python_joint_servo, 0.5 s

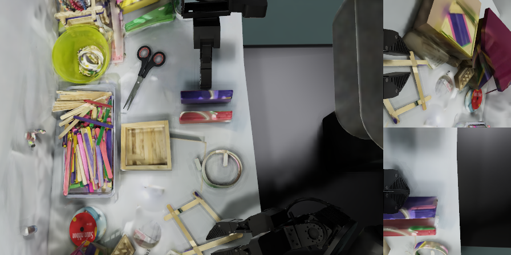R joints -28 -46 93 -77 75 -21 2, 172 -125 18, -2 54 -84, -2 84 54, 0. L joints 23 35 -60 -79 46 -39 50, 152 238 52, 67 21 -71, 31 -95 0, 28. Camera 205 163 946, 0 -19 -98, -100 0 0
right.servo_j([-0.496, -0.801, 1.629, -1.345, 1.313, -0.359, 0.038])
right.gripper.move(0.000)
left.servo_j([0.408, 0.617, -1.052, -1.381, 0.805, -0.677, 0.879])
left.gripper.move(0.028)

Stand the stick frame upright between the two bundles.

left.servo_j([0.401, 0.608, -1.047, -1.362, 0.812, -0.681, 0.871])
left.gripper.move(0.027)
